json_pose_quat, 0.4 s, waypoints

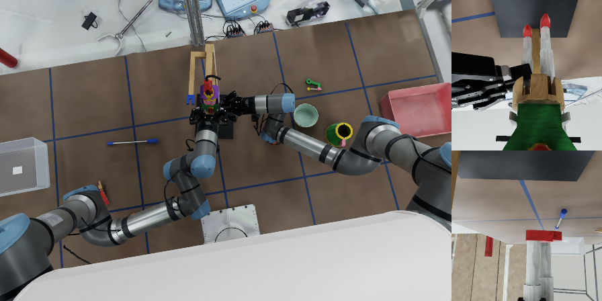R 550 -35 215, 20 95 -26, -98 21 1, 17. L 528 -9 322, 85 -19 -50, 22 98 -1, 69. Camera 155 -8 1347, 18 -3 -98, -18 -98 -1
{"right": {"position": [0.550, -0.035, 0.215], "rotation": [0.471, -0.499, 0.617, 0.385], "gripper": 0.017}, "left": {"position": [0.528, -0.009, 0.322], "rotation": [0.498, 0.094, 0.860, -0.059], "gripper": 0.069}}

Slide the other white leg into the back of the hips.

{"right": {"position": [0.543, -0.033, 0.214], "rotation": [0.471, -0.500, 0.617, 0.386], "gripper": 0.000}, "left": {"rotation": [0.498, 0.094, 0.860, -0.058], "gripper": 0.029}}
